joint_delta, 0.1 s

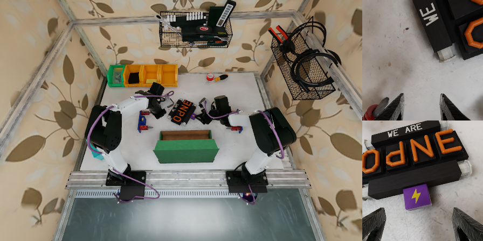R joints 21 101 44 12 -27 -14, 360 -88 63, 44 65 -62, 76 -64 -13, 61. L joints -24 105 72 -40 0 31, 364 145 76, 27 -11 -96, -79 -59 -16, 34. Camera -114 -4 840, 49 3 -87, 0 -100 -4

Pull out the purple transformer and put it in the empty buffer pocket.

R483550471632416393501 L456499466703513209501
